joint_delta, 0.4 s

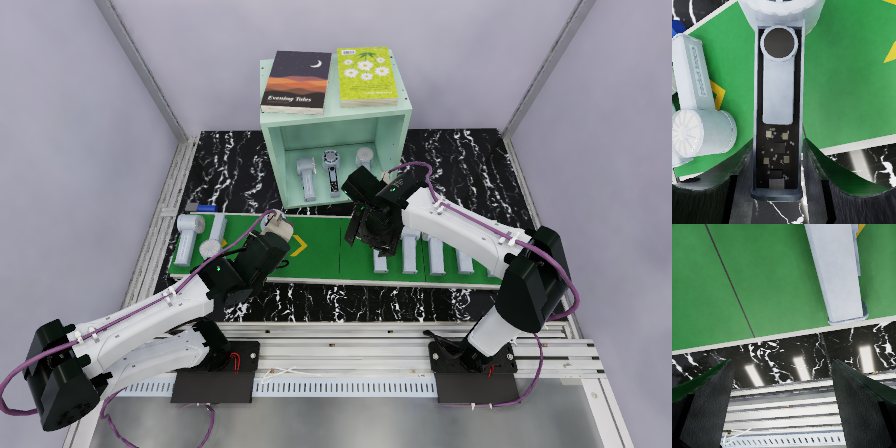R joints 45 96 80 -61 9 62, 239 -57 140, 27 6 -96, -31 -94 -14, 67. L joints -48 55 33 -32 -38 -3, 222 223 122, 77 8 -64, -30 -83 -47, 30. Camera -117 8 853, 51 1 -86, 1 -100 -1

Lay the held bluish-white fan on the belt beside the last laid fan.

R450592672337293572501 L400543580403418620470
